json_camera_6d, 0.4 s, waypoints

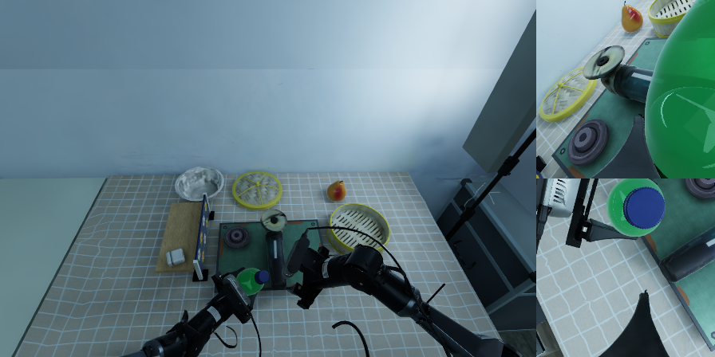R 68 244 687, -47 38 79, 42 -69 58, 54. L -58 289 792, 55 -30 78, 58 81 -10, 64. Camera 925, 1 -71 -71
{"right": {"position": [0.068, 0.244, 0.687], "rotation": [-0.774, -0.613, -0.162, 0.425, -0.691, 0.585], "gripper": 0.054}, "left": {"position": [-0.058, 0.289, 0.792], "rotation": [0.600, -0.505, -0.621, 0.579, 0.810, -0.099], "gripper": 0.064}}

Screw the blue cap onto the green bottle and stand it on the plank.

{"right": {"position": [0.122, 0.244, 0.711], "rotation": [-0.617, -0.760, -0.207, 0.601, -0.624, 0.499], "gripper": 0.055}, "left": {"position": [-0.135, 0.186, 0.779], "rotation": [0.275, -0.752, -0.599, 0.884, 0.443, -0.150], "gripper": 0.023}}
